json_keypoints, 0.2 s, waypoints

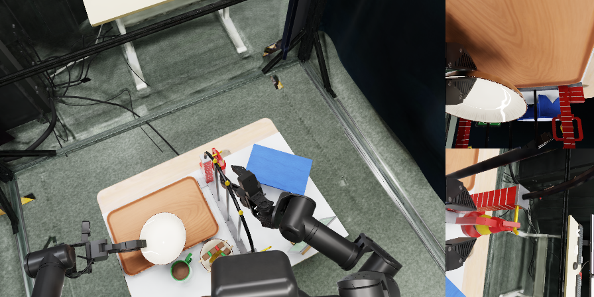R 497 -10 168, 75 41 -51, 48 -88 0, 40. L 301 320 71, 11 -92 -38, 2 -38 93, 10. Camera 17 39 1359, 44 -3 -90, -11 -99 -2
{"right": {"points": [406.7, -59.2, 229.8, 482.9, 16.4, 168.4, 511.6, -36.1, 168.6]}, "left": {"points": [287.5, 430.6, 116.4, 301.3, 314.6, 85.1, 300.6, 326.0, 57.2]}}

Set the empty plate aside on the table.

{"right": {"points": [406.8, -59.1, 230.0, 482.9, 16.7, 168.6, 511.8, -36.3, 168.7]}, "left": {"points": [259.0, 451.7, 111.9, 270.8, 336.1, 80.1, 270.5, 343.0, 61.3]}}
